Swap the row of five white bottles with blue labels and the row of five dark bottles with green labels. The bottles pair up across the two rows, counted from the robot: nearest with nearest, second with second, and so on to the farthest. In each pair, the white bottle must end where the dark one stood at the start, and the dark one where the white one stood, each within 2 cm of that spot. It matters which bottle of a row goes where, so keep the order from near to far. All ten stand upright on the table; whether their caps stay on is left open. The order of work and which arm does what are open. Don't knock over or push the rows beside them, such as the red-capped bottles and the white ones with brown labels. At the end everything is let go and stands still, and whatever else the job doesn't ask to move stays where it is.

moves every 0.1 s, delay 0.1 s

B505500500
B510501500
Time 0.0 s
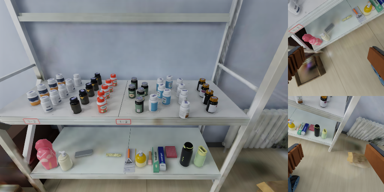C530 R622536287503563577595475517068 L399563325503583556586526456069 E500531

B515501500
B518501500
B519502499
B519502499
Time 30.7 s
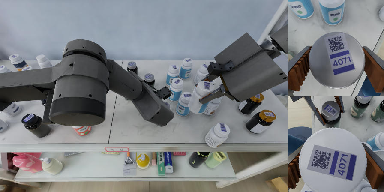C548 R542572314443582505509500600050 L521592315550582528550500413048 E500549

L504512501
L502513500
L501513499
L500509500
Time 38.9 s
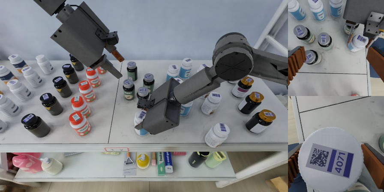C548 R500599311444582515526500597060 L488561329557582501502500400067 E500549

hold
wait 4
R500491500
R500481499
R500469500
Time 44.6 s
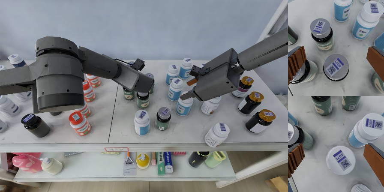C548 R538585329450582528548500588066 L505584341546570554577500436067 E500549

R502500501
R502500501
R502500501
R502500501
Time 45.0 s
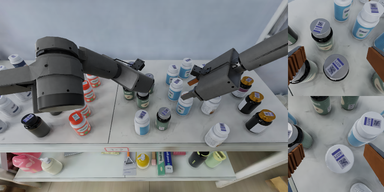C548 R539585329450582528548500587066 L505584341546570554577500436067 E500549

R502500501500501500500
R502500501
R502500501
R503500501
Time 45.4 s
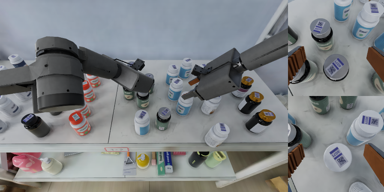C548 R540585330450582529549500587066 L505584341546570554577500436067 E500549

R503500501
hold
hold
hold
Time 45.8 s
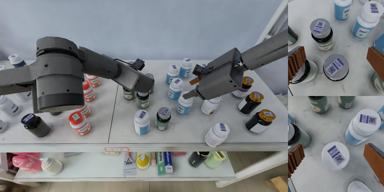C548 R541585330450582529549499587066 L505584341546570554577500436067 E500549

hold
R500503501 L499505500
R500505501500501500500 L499510499
R500509501 L499512499499500500495
R500512501 L499513499499500500495
R500513500 L499513500
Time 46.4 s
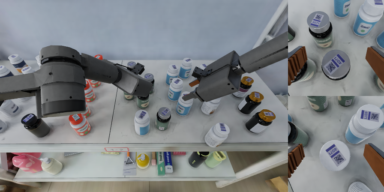C548 R541588330451582529550500587066 L504588340546571554577500436064 E500549

R500513500 L500513500
R500513500 L500514500
R500513500 L500514500
R500513500 L500513500
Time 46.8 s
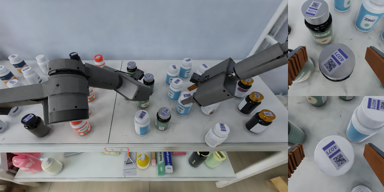C548 R541593330451582529550500587066 L504594340545571554577500436063 E500549

R500513500 L500513500
R500511500 L500512500
R500509500 L500510500
R500505500 L500506500
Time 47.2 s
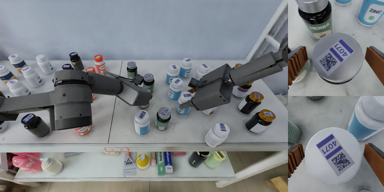C548 R541599331451582529550500587066 L504600340545571554577500436063 E500549

R500503500 L500503500
R499501500500500500471 L500501500500500500474
R500500500500500500471 L500500500500500499474
R500500500500500500488 L500500500501500499490
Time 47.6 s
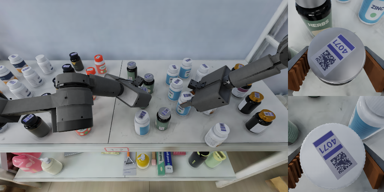C548 R541600331451582529550500587050 L504600340546571554577500436049 E500549

R500500500500500500488 L500500500501500500490
R500500500500500500488 L500500500500500500490
hold
hold
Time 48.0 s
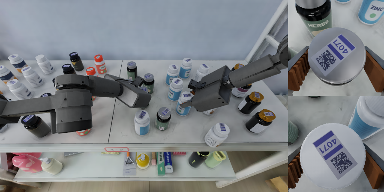C548 R541600331451582529550500587050 L504600340546570554576500435049 E500549

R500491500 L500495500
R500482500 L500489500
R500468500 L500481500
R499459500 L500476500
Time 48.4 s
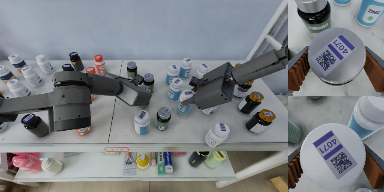C548 R541595330451582529550500587050 L504598340546570554576499436049 E500549

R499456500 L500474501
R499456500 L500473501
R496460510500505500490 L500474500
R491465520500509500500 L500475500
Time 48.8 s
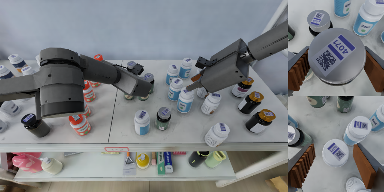C549 R536578327451582530552500585041 L499588336547570554576499435049 E500549

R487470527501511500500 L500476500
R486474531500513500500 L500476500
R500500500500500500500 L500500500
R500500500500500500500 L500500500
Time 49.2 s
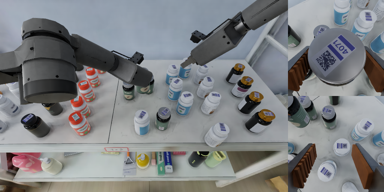C549 R531568336455582535561500579039 L498580337546570555577499436049 E500549

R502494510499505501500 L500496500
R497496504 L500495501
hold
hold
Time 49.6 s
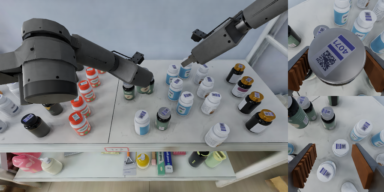C549 R533566338456582537565501576039 L499579336546570554576499435049 E500549

R501504497
R501509494
R502511494
R503512494
R503512494
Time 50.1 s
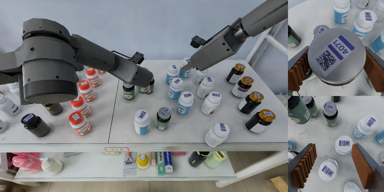C549 R532570336456582537565501576039 L499579336546570554576499435049 E500549

R503511494
R503511494500500499514
R502511494500500499514
R501507496
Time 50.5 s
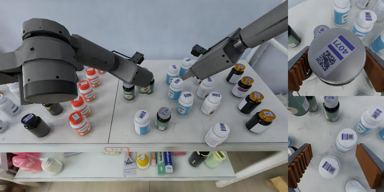C549 R534575333456582536565500576050 L499579336546570554576499435049 E500549

R502506497
R502508496
R502508496
R501506496501500500507
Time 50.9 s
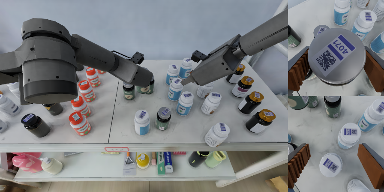C549 R534578331457582536565500576052 L499579336546570554576499435049 E500549

R501506497501500500507
R502506497
R501506497
R501505497
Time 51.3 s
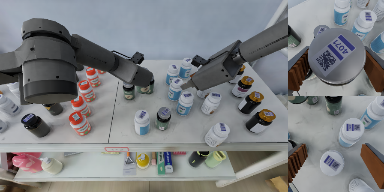C549 R535581330457582537564500576059 L499579336546570554576499435049 E500549

R501504498
R501504498
R501504498
R501503498
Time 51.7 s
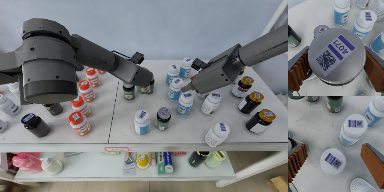C549 R535583329457582537564499576059 L499579336546570554576499435049 E500549

R501503499
R500502499
R500502499500500500507
R501502499500500500507
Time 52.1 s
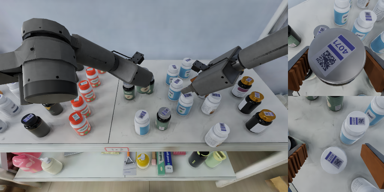C549 R535584328457582537564499576061 L499579336546570554576499435049 E500549

R501502499
R501502499
R500502499
R500502499
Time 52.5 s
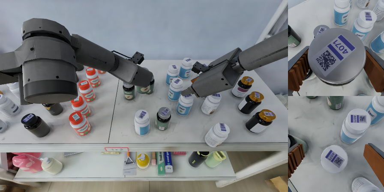C549 R535585328457582537564499576066 L499579336546570554576499435049 E500549

R501502499
R501502499
R500502499
R500502499
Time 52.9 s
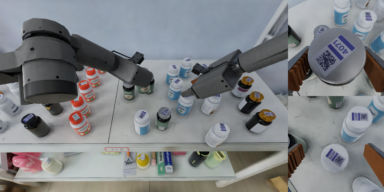C549 R535586327457582537564499576066 L499579336546570554576499435049 E500549

R501502499
hold
hold
hold
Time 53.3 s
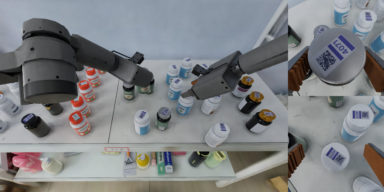C549 R536586327457582537564499576066 L499579336546570554576499435049 E500549

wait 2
R500505500
R501510500
R501512499
R501513500
R501513500
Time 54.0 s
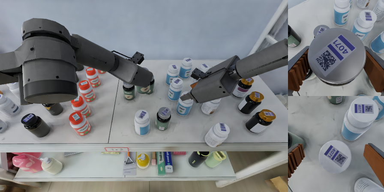C549 R536590327457582537565499576066 L499579336546570554576499435049 E500549

R500513500
R500513500
R500513500
R500512500
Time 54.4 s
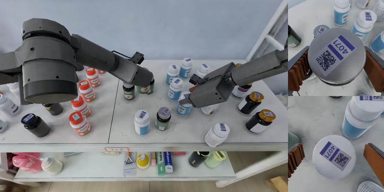C549 R536597327457582537565499576066 L499579336546570554576499435049 E500549

R500512500
R501509500
R501507500
R500503500500500500471
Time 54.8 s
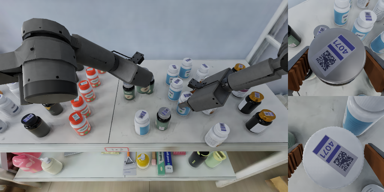C549 R536600327457582537565500576066 L499579336546570554576499435049 E500549

R499501499500500500471
R500500500500500500488
R500500500500500500488
R500500500500500500488
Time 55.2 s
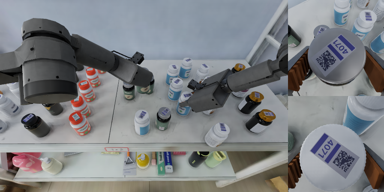C549 R536601327457582537565500576050 L499579336546570554576499435049 E500549

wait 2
R500497500
R500494500
R500480500
R500467500
R500459500
R500457500
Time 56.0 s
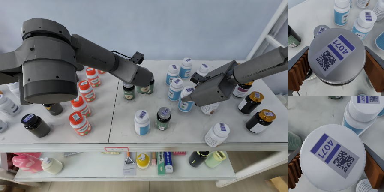C549 R536591327457582537565500576050 L499579336546570554576499435049 E500549

R498457504
R496458508
R491465518
R487471527
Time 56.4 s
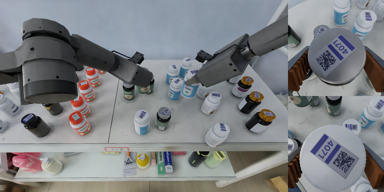C549 R536574330457582537565500576050 L499579336546570554576499435049 E500549

R484475531
R484475532
R484476531
R484476530
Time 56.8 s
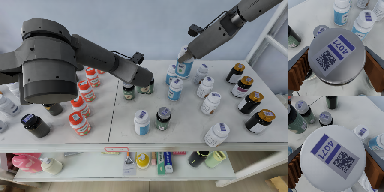C549 R530563344457582537565500576050 L499579336546570554576499435049 E500549

R485479527
R486482523
R491490511
R495498501
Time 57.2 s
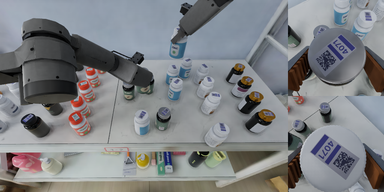C549 R525555354457582537565499576050 L499579336546570554576499435049 E500549

hold
hold
hold
L505499498500501500490
L510499497500503500490
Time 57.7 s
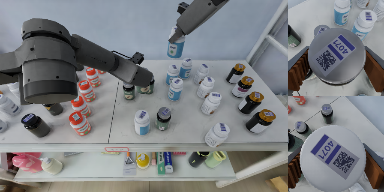C549 R524555354457582537564499577050 L499579336546570554576499435049 E500549

L513500497500504500490
L514500498500503500490
L514500497500503500490
L514501496500503500490
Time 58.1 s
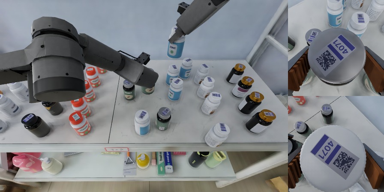C549 R524555354457582537564499577050 L504579335549570552573499432049 E500549

L513502497500503500490
L513502497500504500490
L513502497500503500490
L514503497500503500490
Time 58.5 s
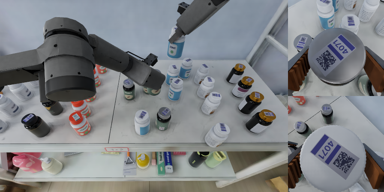C549 R524555354457582537564499577050 L510580334551570549570500428049 E500549

L514503497500503500490
L513504497500503500490
L513504496500504500490
L513504496500503500490
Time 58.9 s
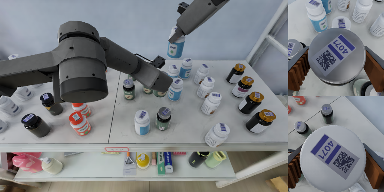C549 R524555354457582537564499577050 L515581333553570547566500425049 E500549

L512504497500503500490
L513505497500503500490
L513505497499503500490
L513505497500503500490
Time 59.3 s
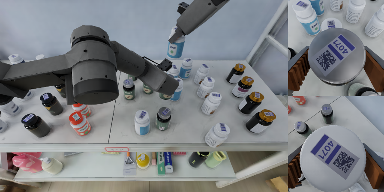C549 R524555354457582537564499577050 L521583332555570545563500422049 E500549

L512506497500503500490
L512506497500503500490
L512506497500503500490
L512506497500503500490
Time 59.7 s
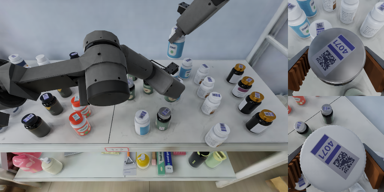C549 R524555354457582537564499577050 L526585330557570542559500419049 E500549

L512506497500503500490
L512507497500503500490
L511507497500503500490
L511508497
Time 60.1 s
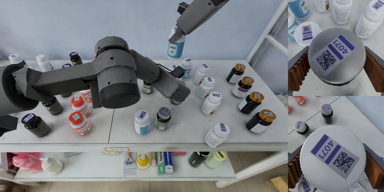C549 R524555354457582537564499577050 L530588329559570540556500417049 E500549

L511508497500502500490
L511508497500503500490
L510509498499503500490
L510509497499503500490
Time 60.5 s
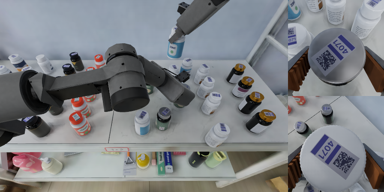C549 R524555354457582537564499577050 L535592328560570537552500415049 E500549

L509510497
L508511498500502500490
L505512499
L503513499
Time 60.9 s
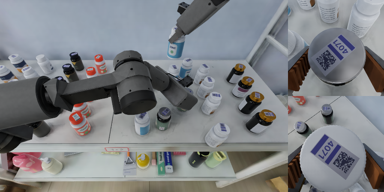C549 R524555354457582537564499577050 L538596327561571535550500413049 E500549

L501511499
L501510500
L500506500
L500503500
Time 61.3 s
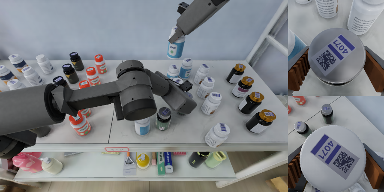C549 R524555354457582537564499577050 L539601327561571535549500413049 E500549

L500501500500500500514
L500500500500500500514
L500500500500500500505
hold
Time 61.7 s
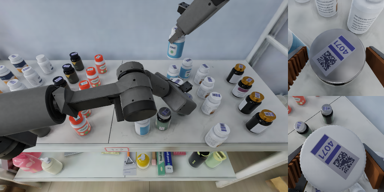C549 R524555354457582537564499577050 L539601327562571535549500413062 E500549

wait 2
L500497500
L500494500
L501480500
L500467500
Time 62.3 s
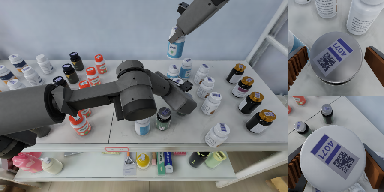C549 R524555354457582537564499577050 L539599327562571534549499413062 E500549

L491463500501502499500
L482464500501503499500
L471468502500504499500
L466472500500506500500
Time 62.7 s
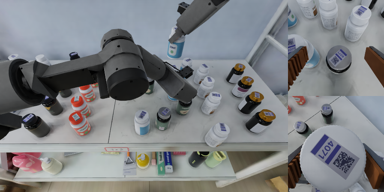C549 R524555354457582537564499577050 L534585327564570533546500411062 E500549

L463474501500506499500
L463475501500506499500
L463475501500506499500
L463474500500506499500
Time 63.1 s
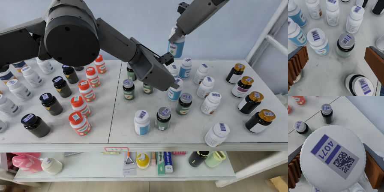C549 R524555354457582537564499577050 L519574327567569526537500407062 E500549

L463474500500506499500
L463474500500506498500
L463474500500506498500
L463475500500506499500
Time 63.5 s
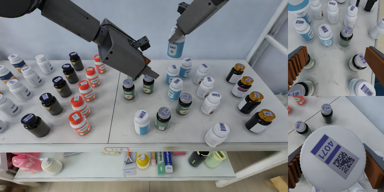C549 R524555354457582537564499577050 L503563327570568520527500404062 E500549

L464475500500506499505
L465475500500506499505
L476483500499504499500
L487490500
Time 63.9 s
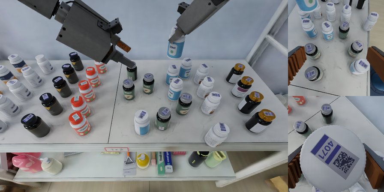C549 R524555354457582537564499577050 L489554327573567514518500402066 E500549

L494496500
hold
hold
hold
